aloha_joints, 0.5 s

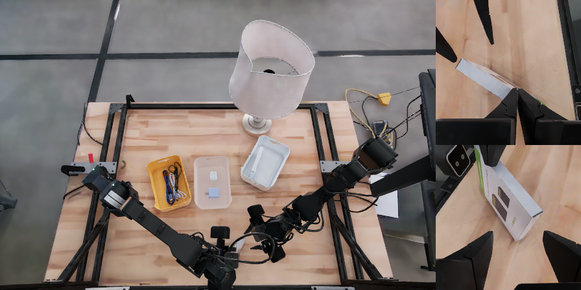R joints 34 96 47 2 8 10, -217 -104 69, -27 64 -72, 92 39 0, 47. L joints -36 138 120 -48 -20 -25, -272 -33 91, 7 -53 -85, -99 5 -11, 0. Camera -313 4 1036, 43 0 -90, 0 -100 0
[-0.621, 2.409, 2.097, -0.846, -0.351, -0.444, 0.00, 0.597, 1.682, 0.818, 0.029, 0.136, 0.167, 0.59]

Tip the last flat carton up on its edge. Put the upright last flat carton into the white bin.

[-0.621, 2.408, 2.095, -0.846, -0.351, -0.445, 0.00, 0.315, 1.711, 1.018, -0.248, -0.428, -0.501, 0.58]
